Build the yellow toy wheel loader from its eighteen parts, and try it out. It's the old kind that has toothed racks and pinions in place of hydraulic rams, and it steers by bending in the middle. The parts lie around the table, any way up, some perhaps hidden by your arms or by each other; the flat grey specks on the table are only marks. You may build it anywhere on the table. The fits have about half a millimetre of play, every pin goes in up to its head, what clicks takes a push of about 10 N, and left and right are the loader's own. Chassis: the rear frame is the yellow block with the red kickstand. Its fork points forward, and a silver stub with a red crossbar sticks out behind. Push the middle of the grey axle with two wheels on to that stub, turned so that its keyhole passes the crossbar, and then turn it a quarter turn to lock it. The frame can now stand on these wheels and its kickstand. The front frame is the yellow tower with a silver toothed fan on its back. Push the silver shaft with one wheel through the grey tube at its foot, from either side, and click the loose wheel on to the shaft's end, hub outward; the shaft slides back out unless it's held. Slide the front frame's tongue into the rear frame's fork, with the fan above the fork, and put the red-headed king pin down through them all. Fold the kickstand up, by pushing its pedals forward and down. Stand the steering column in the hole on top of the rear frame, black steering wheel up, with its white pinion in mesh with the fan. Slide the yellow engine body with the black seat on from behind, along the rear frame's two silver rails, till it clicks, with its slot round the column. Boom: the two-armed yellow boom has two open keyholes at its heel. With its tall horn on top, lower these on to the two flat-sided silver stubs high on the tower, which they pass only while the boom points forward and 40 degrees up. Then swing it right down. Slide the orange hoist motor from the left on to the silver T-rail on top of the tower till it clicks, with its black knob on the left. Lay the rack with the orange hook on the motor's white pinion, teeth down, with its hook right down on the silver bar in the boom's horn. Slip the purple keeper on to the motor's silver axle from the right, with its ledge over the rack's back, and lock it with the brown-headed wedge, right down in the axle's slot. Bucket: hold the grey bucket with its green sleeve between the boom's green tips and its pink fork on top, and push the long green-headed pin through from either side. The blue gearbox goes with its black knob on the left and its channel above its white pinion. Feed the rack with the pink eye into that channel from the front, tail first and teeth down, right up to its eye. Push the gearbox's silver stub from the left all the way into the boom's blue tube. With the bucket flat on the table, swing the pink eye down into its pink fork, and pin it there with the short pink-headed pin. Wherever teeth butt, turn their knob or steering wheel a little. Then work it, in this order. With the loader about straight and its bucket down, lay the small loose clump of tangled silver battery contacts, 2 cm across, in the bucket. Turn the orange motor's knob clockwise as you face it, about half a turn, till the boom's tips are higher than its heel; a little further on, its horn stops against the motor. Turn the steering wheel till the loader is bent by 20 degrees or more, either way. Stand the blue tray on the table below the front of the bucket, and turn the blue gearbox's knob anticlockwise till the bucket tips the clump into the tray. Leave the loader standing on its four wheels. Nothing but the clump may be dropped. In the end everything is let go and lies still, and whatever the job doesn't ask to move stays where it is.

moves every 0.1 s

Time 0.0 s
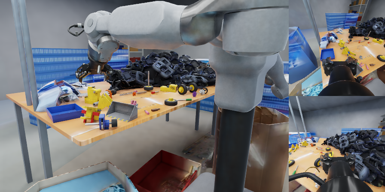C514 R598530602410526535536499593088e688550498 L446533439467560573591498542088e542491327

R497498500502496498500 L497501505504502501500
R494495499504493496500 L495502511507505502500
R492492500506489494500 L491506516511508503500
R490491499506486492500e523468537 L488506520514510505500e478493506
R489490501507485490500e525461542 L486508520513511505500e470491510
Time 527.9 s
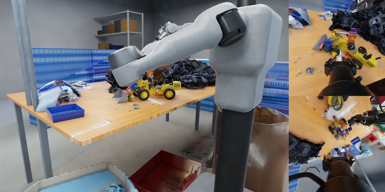C514 R489514564423562482498470404065e636464571 L511559525477576561579479557027e486516403

R517478487506508498500 L523527503500496502500e503510520
R521480489507511497500e519474493 L519528505502494503500
R516481489506508499500e515472492 L521527502501497501500
R519486489508509498500 L511515500
R526490492509514497500 L502505499
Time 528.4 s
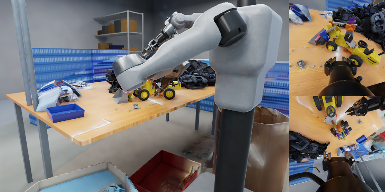C514 R499506560425566506477482404065e643455568 L518567527471574561577480561027e488522409

R528489484510514498500 Le495490504
R530495484510515497500 Le494488505
R532504484510514497500
R533509484509513497500
R523510488505508497500
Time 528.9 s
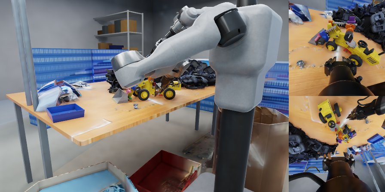C514 R514506555434566535452499412065e644448566 L518568527471574561577480561027e486519410

R519513490504506497500 Le496491504
R524518495503509497500 Le495489504
R528523491503509496500e490501501
R525526493501507495500e492504502
R522530493499504494500
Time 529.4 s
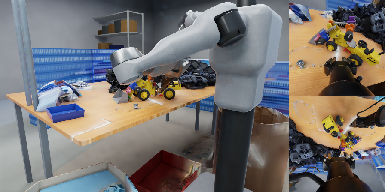C514 R525516552445569547440506420065e641447566 L518568527471574561577480561027e485516411

R522530497499504494500 Le496491504
R514519498499502497500 Le495489504
R512521498497499496500
R514528501495498495500e511505501
R516532501494498494500e511506502
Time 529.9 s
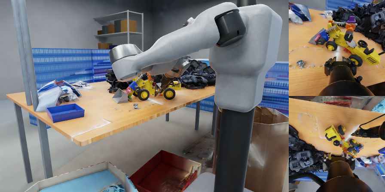C514 R533530551451576543440507420065e643450567 L518568527471574561577480561027e484513412

R510517502497499496500
R505514502496497496500 Le496490504
R504517502494495496500 Le496488505
R504518505494497496500
R503514504495497496500
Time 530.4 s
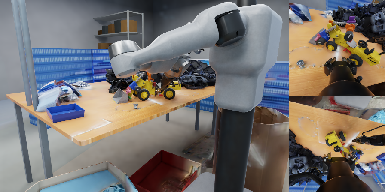C514 R536538551454583533447504415065e647453568 L518568527471574561577480561027e483510413

R502508503496498498500
R500506505498500499500
R498507504499499499500 Le497490504
R497507503498499499500 Le496489505
R497507503
